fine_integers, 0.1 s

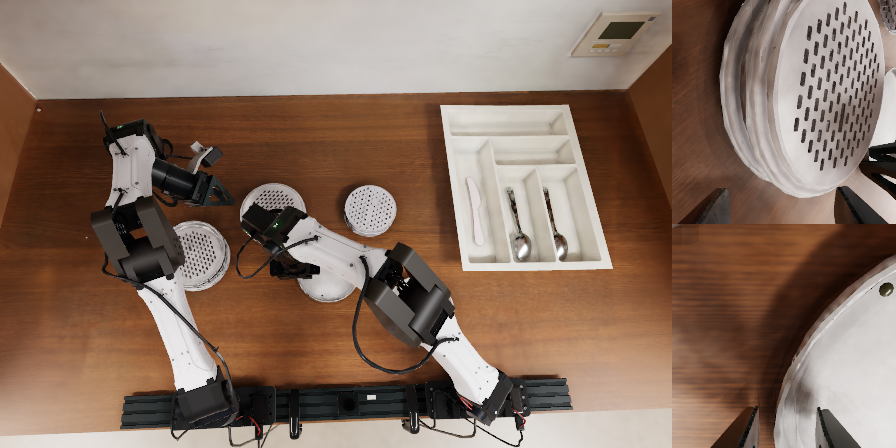R 274 105 18, -3 -2 -100, 1 -100 2, 23. L 424 264 74, -12 -74 -67, -33 -60 73, 42. Camera 35 45 931, 36 -3 -93, -3 -100 2
27356,10512,1842,31260,100,-393,2341,42380,26368,7391,22545,-4499,338,4225

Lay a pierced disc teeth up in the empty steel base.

28246,9572,4454,31531,113,-560,2559,42224,22562,8444,23339,-4070,-125,4210
